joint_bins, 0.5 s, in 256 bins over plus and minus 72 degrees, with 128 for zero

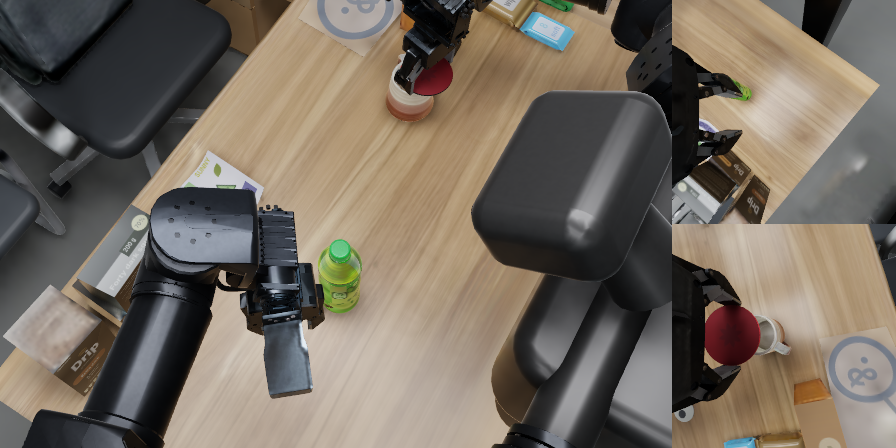R joints -23 -56 25 -76 -128 71 -69, 375 -417 110, 0 -1 -100, -28 -96 1, 90. L joints -86 40 -94 -111 -21 -70 -75, 310 110 268, 0 0 -100, 78 62 0, 52. Camera 103 331 1204, 22 -36 -91, -86 -52 0

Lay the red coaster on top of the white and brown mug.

124 131 129 134 134 131 132 199 128 128 128 128 128 128 128 123
